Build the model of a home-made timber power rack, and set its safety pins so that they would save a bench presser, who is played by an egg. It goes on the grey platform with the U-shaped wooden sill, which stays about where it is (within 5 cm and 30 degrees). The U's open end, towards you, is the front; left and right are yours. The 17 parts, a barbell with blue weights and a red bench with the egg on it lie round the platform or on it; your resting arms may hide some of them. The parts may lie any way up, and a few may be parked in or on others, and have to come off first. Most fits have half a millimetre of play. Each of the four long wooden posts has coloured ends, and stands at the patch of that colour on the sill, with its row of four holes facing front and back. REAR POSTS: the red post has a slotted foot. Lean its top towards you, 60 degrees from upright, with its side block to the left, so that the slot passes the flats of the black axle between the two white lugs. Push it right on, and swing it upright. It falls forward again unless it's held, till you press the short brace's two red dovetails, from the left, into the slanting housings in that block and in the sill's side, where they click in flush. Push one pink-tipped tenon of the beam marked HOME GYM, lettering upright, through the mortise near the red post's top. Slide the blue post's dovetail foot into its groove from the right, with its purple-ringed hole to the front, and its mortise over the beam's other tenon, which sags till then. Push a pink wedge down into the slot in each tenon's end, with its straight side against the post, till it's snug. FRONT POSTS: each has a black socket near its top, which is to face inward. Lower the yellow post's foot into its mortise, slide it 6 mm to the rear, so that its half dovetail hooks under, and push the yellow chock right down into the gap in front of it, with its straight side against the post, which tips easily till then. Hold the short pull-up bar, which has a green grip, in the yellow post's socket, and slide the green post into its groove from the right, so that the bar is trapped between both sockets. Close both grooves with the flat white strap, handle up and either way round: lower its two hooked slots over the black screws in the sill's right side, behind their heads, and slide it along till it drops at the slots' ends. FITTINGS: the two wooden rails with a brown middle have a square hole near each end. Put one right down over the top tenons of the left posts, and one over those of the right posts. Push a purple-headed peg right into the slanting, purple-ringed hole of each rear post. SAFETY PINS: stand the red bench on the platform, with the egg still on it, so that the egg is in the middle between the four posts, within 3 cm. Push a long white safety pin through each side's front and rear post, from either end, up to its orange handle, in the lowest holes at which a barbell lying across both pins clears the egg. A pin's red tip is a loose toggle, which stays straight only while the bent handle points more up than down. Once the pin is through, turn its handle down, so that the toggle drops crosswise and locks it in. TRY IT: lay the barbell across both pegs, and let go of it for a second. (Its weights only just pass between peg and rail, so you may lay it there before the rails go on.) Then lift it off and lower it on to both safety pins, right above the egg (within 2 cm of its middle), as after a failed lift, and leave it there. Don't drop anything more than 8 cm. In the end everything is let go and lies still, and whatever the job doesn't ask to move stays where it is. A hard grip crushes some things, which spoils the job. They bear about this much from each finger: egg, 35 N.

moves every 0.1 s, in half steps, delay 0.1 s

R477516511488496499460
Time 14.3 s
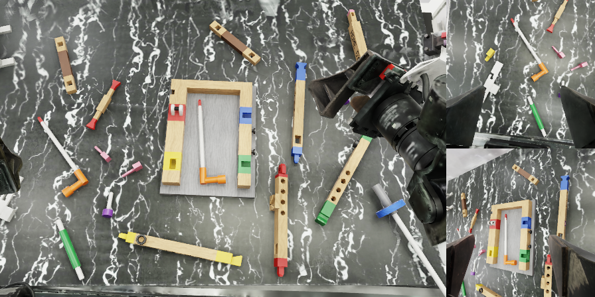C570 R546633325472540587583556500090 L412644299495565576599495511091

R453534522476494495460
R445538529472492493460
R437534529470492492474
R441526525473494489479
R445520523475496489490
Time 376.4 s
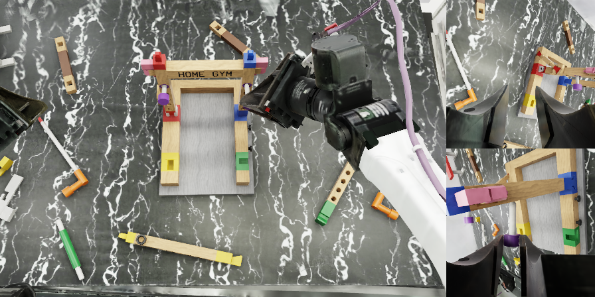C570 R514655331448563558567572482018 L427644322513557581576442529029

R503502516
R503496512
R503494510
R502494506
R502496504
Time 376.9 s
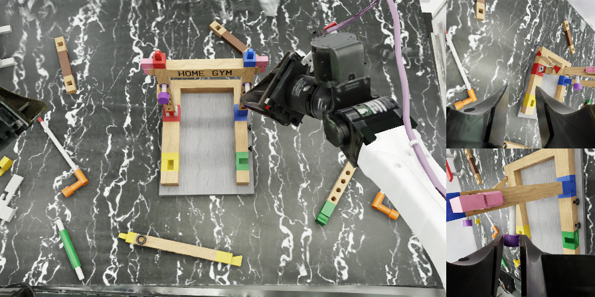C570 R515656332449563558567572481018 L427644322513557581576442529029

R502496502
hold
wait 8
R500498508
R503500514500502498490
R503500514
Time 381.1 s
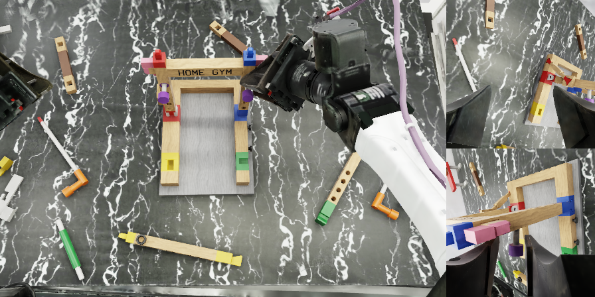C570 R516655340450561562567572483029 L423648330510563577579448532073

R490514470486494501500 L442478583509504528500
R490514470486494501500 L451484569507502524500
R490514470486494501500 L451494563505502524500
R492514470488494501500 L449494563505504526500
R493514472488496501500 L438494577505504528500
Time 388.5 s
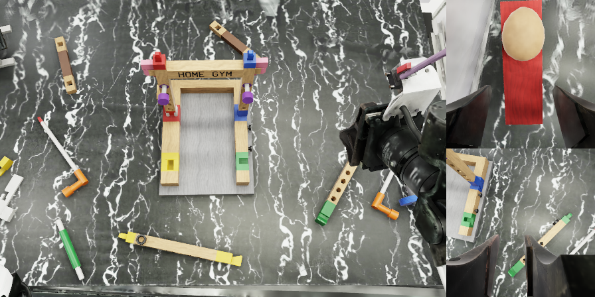C570 R555645314477556579597512521029 L373686381483573566597500524073

L495498520506500502500
L495494520506500502500
L495494520506498502500
L495494518506498502500
L497498514
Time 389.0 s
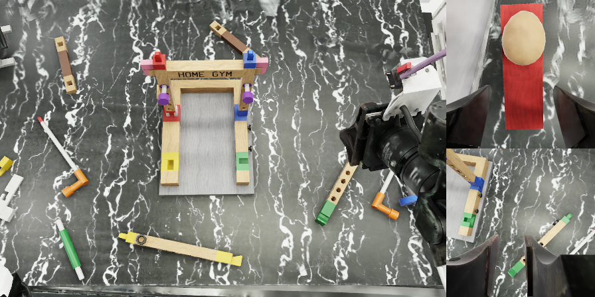C570 R555645314477556579597512521029 L372686383483572568597500524073

L498500508
L500500504
hold
hold
hold
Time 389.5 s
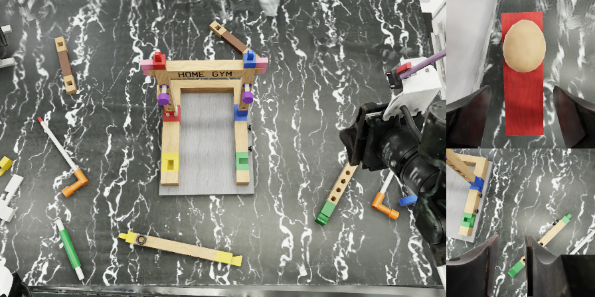C570 R555645314477556579597512521029 L372686384482571568597500525073

L500500500500500500460
L502500500500500500460
L502500500500500500468
L502500500500500502488
L500500500500500502488
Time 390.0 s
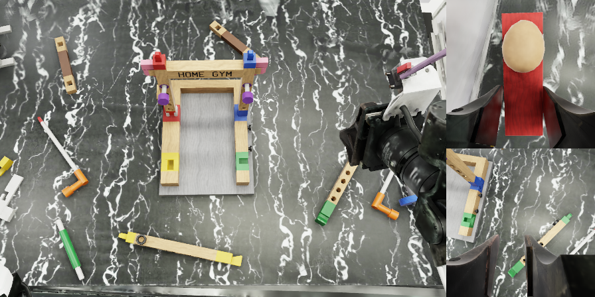C570 R555645314477556579597512521029 L372686384482571568597500525044

L502500500500500500488
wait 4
L500480500
L500458500
L512440491
L521422485
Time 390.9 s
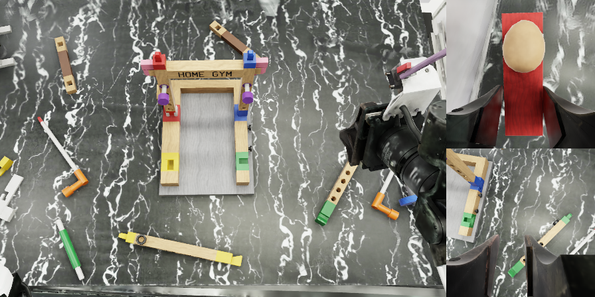C570 R555645314477556579597512521029 L372685383482572567597500525044

L541412472
L556392459
L568378451508500502490
L569380446508500502490
L567396445506500502490
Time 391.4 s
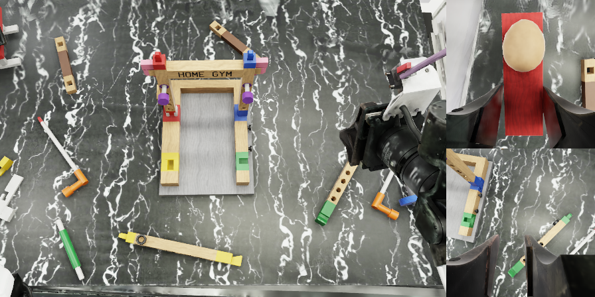C570 R555645314477556579597512521029 L383674378484572567597500523044

L563416443
L542446450
L541450448500498500490
L543446444
L534450450
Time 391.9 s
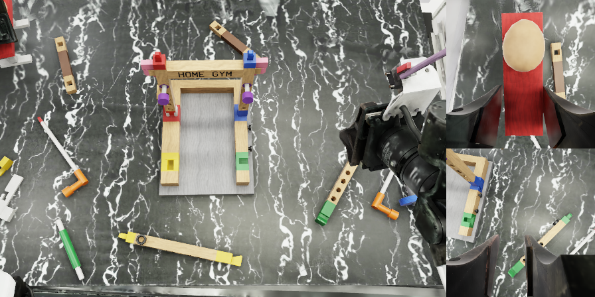C570 R555645314477556579597512521029 L394666371485572567598500522044

L543436448504500502490
L547430448506502502490
L536446450
L541446444502502500490
L545446442502502500490
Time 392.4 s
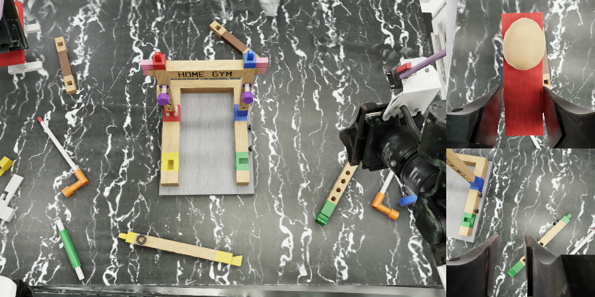C570 R555645314477556579597512521029 L404658365487571569598500519044

L531460448
L539456440500502500490
L543452438500502500490
L531464444
L539458438500502502490
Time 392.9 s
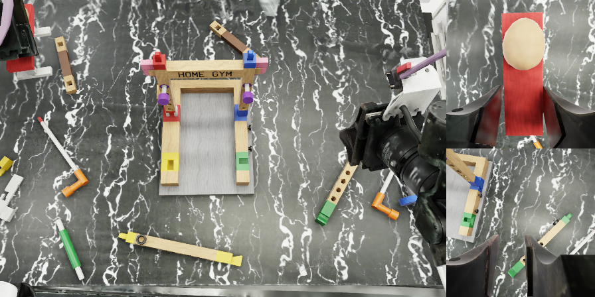C570 R555645314477556579597512521029 L414651356490571570599500515044

L541458434500504502490
L527468441
L533464434500502500490
L535462432500502500490
L525474441
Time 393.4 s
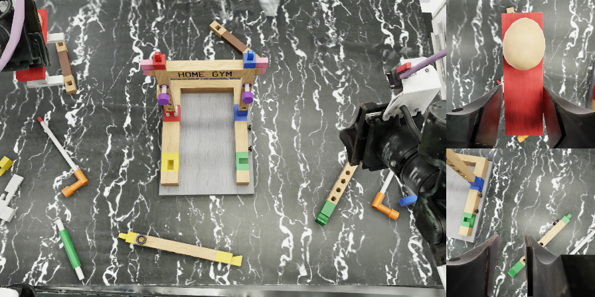C570 R555645314477556579597512521029 L421646348492571570599500511044

L533470432498504502490
L533470430500504502490
L523480437
L529476430498504502490
L528472428498504502490
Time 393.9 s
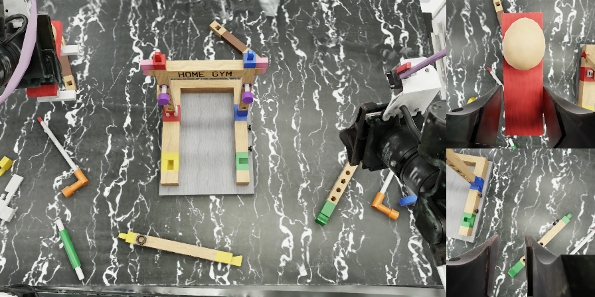C570 R555645314477556579597512521029 L430641339497570571600499505044

L519482439
L523482431496506502490
L524482425496506502490
L515490435
L522486429498506502490
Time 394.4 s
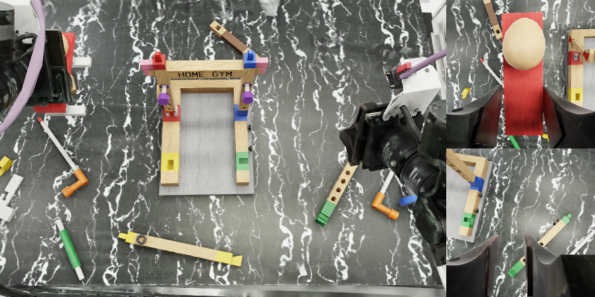C570 R555645314477556579597512521029 L439636327502570571600499497044

L522486425498506502490
L515492437496504504490
L521492431496506504490
L518492429496506504490
L513496439498504504490
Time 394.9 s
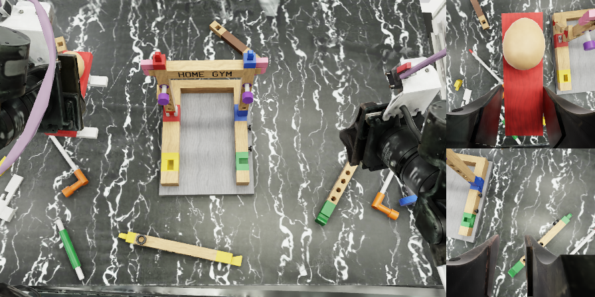C570 R555645314477556579597512521029 L445634318507570571600499491044

L521496433498508504490
L521498431498508504490
L515504445496506506490
L527510447496508504490
L532516450498506506490
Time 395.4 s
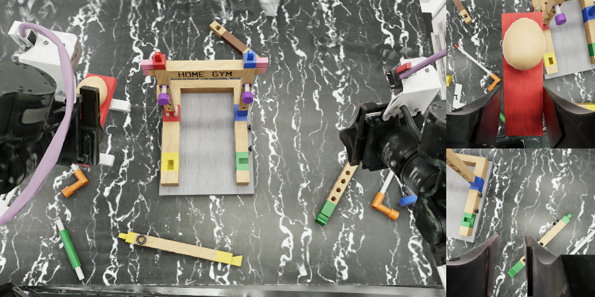C570 R555645314477556579597512521029 L454632307515570570598498480044

L524516463498504506490
L537524470498504504490
L539528486500498504490
L530528494500496506490
L546536504500496504490
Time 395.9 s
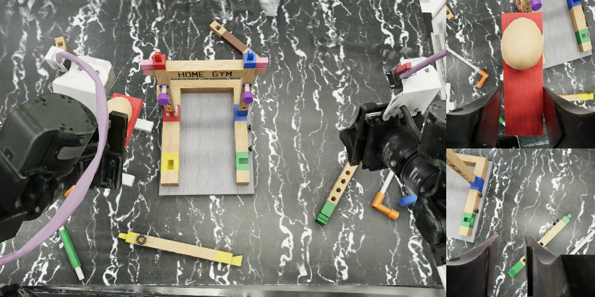C570 R555645314477556579597512521029 L464635299520572567596500472044

L551538517502490502490
L539528520506488502490
L549534524506488500490
L550536530506486500490
L535528528508486500490
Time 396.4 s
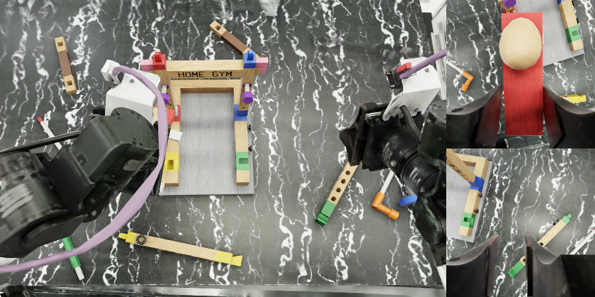C570 R555645314477556579597512521029 L475642301518573566596500474044

L542538532506484500490
L544538536508482500490
L532530532508484500490
L538538534506482500490
L538538538508480498490
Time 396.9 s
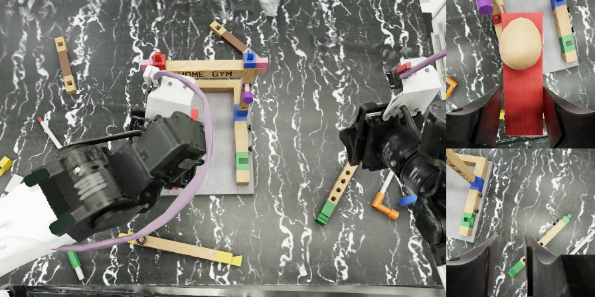C570 R555645314477556579597512521029 L484652305514574566598501478044

L528526535510482497490
L532534540510480497490
L532536544510478497490
L524524539510480497490
L522530541510480497490
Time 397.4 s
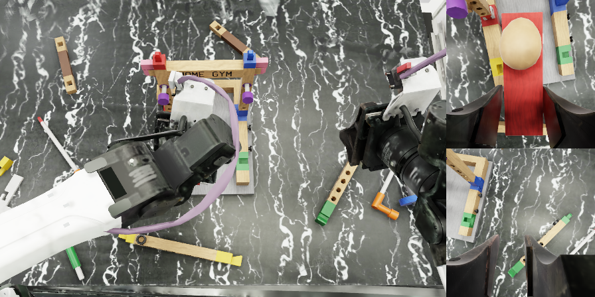C570 R555645314477556579597512521029 L491664310507575566599502488044

L516524539512482497490
L516520541512480495490
L510512536512484497490
L504512530510486499490
L497504528510488499490
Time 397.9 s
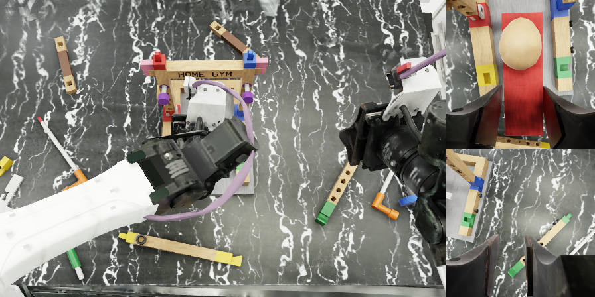C570 R555645314477556579597512521029 L495671313504574567600501493044

L495504528510488499490
L493510524510488501490
L489512523508488504490
L487512523508488504490
L483514521506490506490
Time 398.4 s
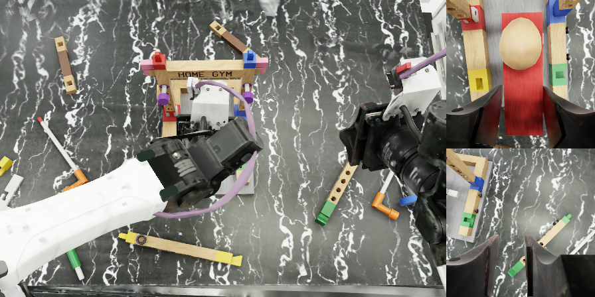C570 R555645314477556579597512521029 L497673315504573568600498496044

L483516519506490506490
L481514517506490506490
L479510515506490506490
L475508513504492508490
L475506513504492508490
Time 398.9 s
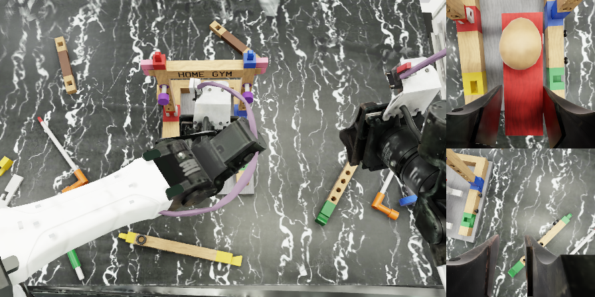C570 R555645314477556579597512521029 L498674316504572569600497497044

L475506511504492508490
L475506511505492510490
L476506509504494508490
L482504507502494506490
L486504505
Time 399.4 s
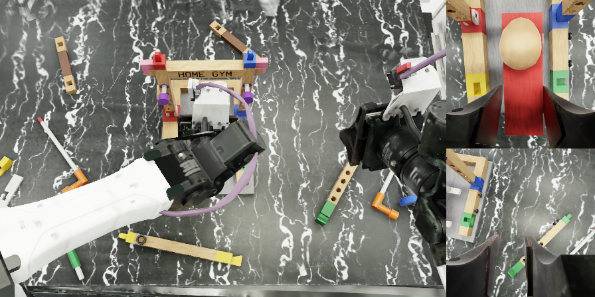C570 R555645314477556579597512521029 L496675316501571570600500499044

L494498502
hold
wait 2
L500510498
L498520500
L498528500
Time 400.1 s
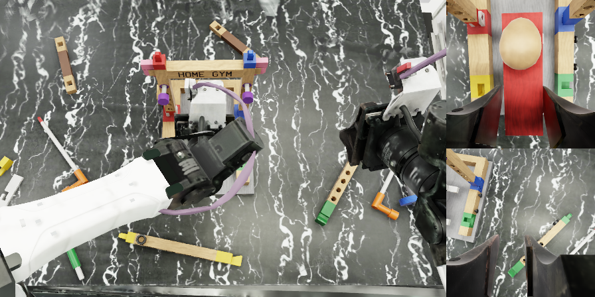C570 R555645314477556579597512521029 L495675317499571571600500501044

L498532500
L502528502
L506522504
L510518505504500494490
L510518505504500496490
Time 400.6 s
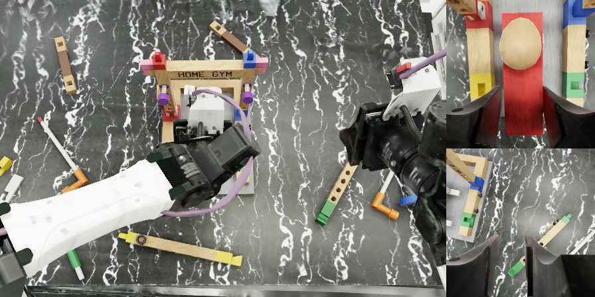C570 R555645314477556579597512521029 L494681316498571570600502501044

L508518506
L508512506
L508506504
L506502504
L506502502
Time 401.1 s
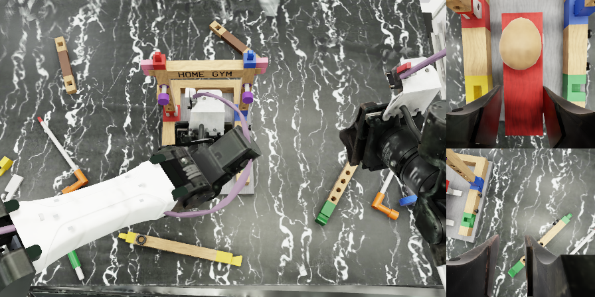C570 R555645314477556579597512521029 L494683317498571570600502501044

L506502502
L506502502
L504502502
L504502500
hold
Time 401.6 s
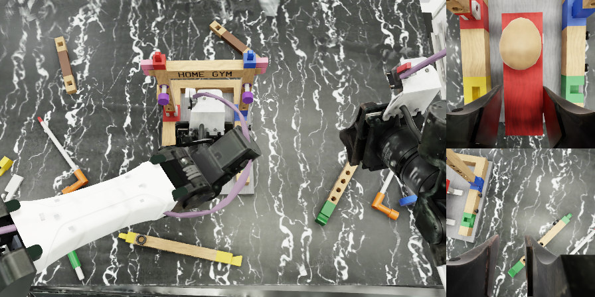C570 R555645314477556579597512521029 L494683317498571571600501501044

hold
hold
hold
hold
R500498500500500500521 L500500500500500500514
R500498500500500500521 L500500500500500500511
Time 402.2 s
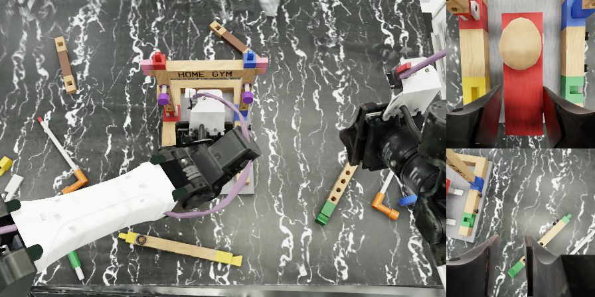C570 R555645314477556579597512521034 L494683317499570571600501501044

R500500500500500500516 L500500500500500500509
L500502496
L498504496
L498504496
L500490492
L501476488
R469496490500488502500 L501468488
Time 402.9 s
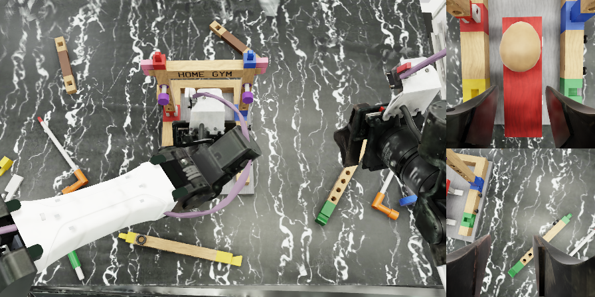C570 R555645314477556579597512521050 L494683318497570571600501502054

R441494481500478504500 L501456490
R421492474500472506500 L508448492
R408500465492466506500 L504440492
R408508461486466507500 L498432492500504496500
R420512462482468505500 L496430492
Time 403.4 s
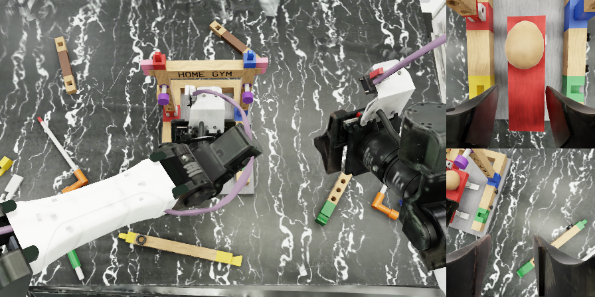C570 R543646311465557574593513534050 L493680317496571570600503503054

R424518462478470503500 L474422497498506494500
R428516462476472503500 L454418504494508494500
R428514462476472501500 L438420505490510493500
R432514459476472501500 L424424504490512493500
R436516459474474499500 L420436496488518495500
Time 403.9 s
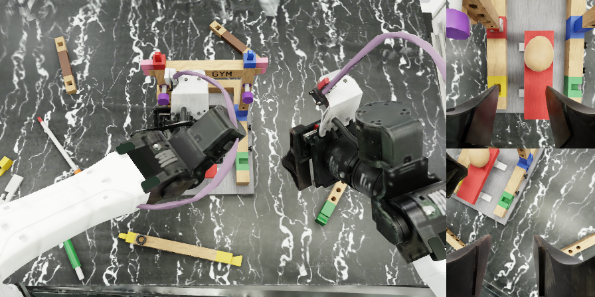C570 R531652305455567559587517547050 L486667320499571571600497504054

R440518457474474499500 L419452484486522497500
R454510462478480499500 L441470481486522501500
R456510462478482499500 L443474477488522499500
R456512460478482497500 L441474473490524499500
R450516456474478495500 L426470470492526496500
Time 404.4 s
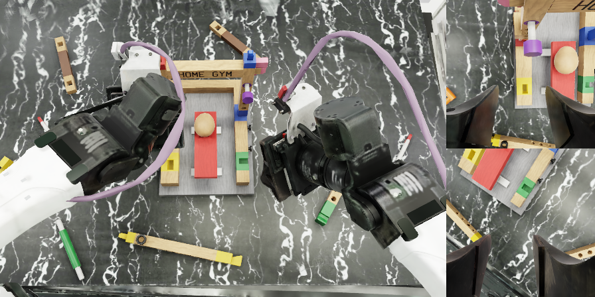C570 R522657300452576544582521554050 L472659320505573568600495499054

R458512462478482497500 L441468475494522496500
R462512460476482495500 L444464471498524494500
R464512456476482493500 L448468465498528494500
R456514452474478491500 L436474457498530494500
R466512458478482493500 L448474467500526496500
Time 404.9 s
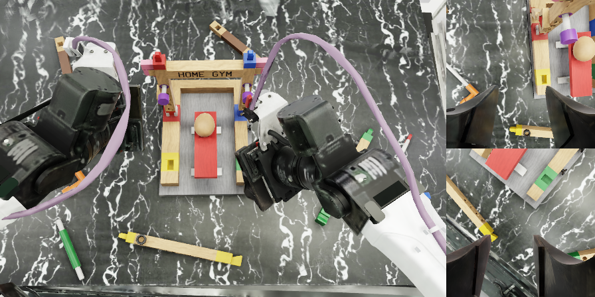C570 R515662295453583529577523560050 L457652317511573568599491493054

R470514455476482491500 L454472460504528496500
R472514455476484491500 L458476454506532496500
R464516452473480489500 L445478445506534498500
R470512455478482491500 L456478454506528498500
R474514453475482489500 L465474450512532497500
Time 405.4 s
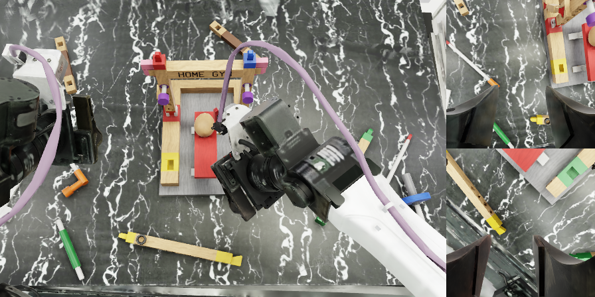C570 R509668290457589514573524564050 L443645311517567572599490487054

R475512451475482487500 L469484441514536499500
R469516449475480483500 L460488430516538501500
R478512453477484487500 L471484445516532501500
R477520447475480481500 L500486466510530499500
R477524441473478475500 L521500483502528500500
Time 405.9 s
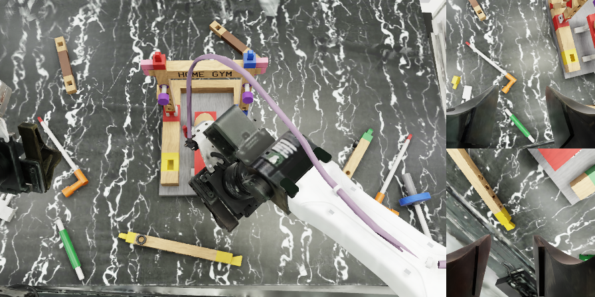C570 R505673284465594501569525568050 L433640302523557579597492477054

R467530436468472470500 L526514493494522500500
R468540428468468464500 L520510493496518500500
R480540431470468459500 L518506493498516498500
R487536437474466457500 L516504493498514498500
R489532442480464455500 L512504495498508498500
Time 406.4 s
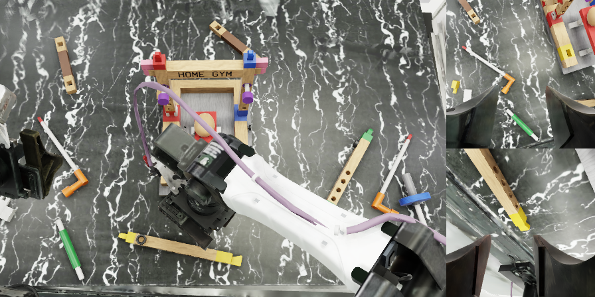C570 R494683275486597481561523576050 L436641302529559575595492469054

R489532448484460455500 L506502498
R492530454490458454500
R492528462494456456500
R507512474496466466500
R507504484500468470500
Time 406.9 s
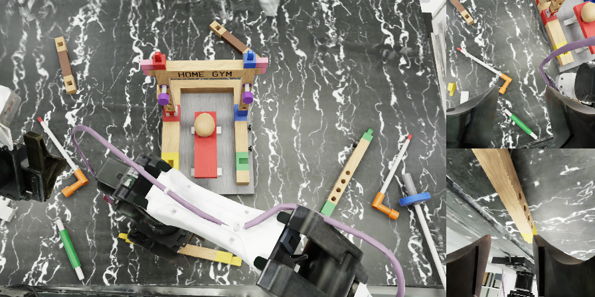C570 R486692270508597478547516587050 L436642301531559574594492467054

R510498492503468474500
R500496500505468476500
R510498495503474478500
R516492491501478480500
R518486495501480482500
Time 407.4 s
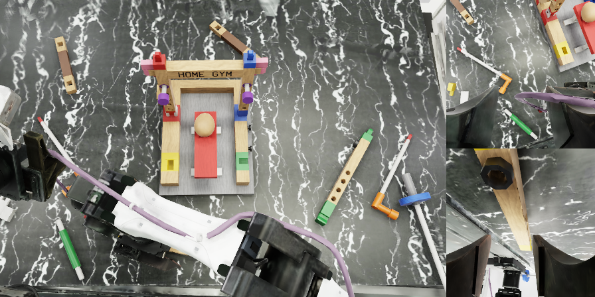C570 R483695270517597484536509593050 L436642301531559574594492467054

R510480501503482486500
R508484502503482488500
R512488497503482486500
R512488497503482486500
R512488497501484486500
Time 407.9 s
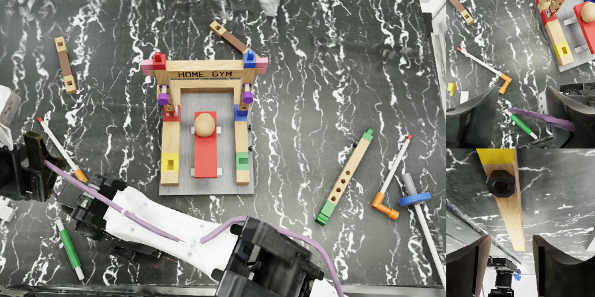C570 R480695272518598490529504596050 L436642301531559574594492467054

R516488495499486486500
R522486491497490486500
R523486489497492484500
R523486487495492486500
R521486487495492486500
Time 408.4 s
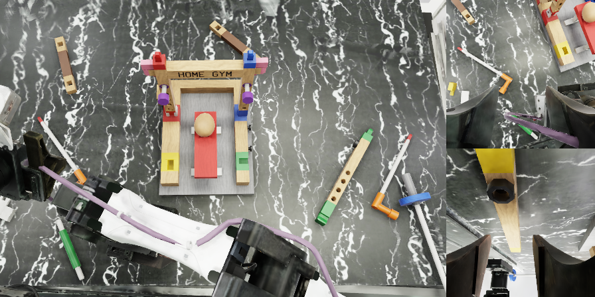C570 R479694273519598493526502596050 L436642301530559574594492468054

R521488487495494488500
R520490491497496490500
R514494495498498492500
R508496498
R504498500
